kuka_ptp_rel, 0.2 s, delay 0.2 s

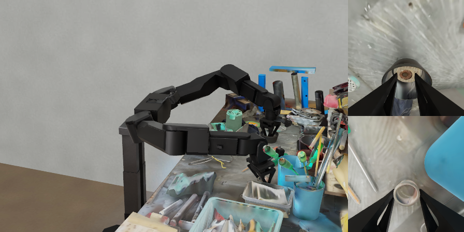R joints -111 53 115 -70 -103 21 72, 651 -363 16, 21 15 -97, 58 -82 0, 52. L joints 110 -14 -113 68 118 18 -81, 665 69 26, 0 -1 -100, -49 -87 0, 38. Torso joints 100. Base. Camera 641 -1828 800, -22 91 -34, 97 23 0

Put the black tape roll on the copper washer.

R: PTP_REL {A1 0.24, A2 0.01, A3 -0.35, A4 -0.11, A5 0.08, A6 -0.42, A7 -0.02}
R: GRIP(44.2)
L: PTP_REL {A1 1.65, A2 0.00, A3 0.00, A4 -0.01, A5 0.00, A6 -1.48, A7 -2.20}
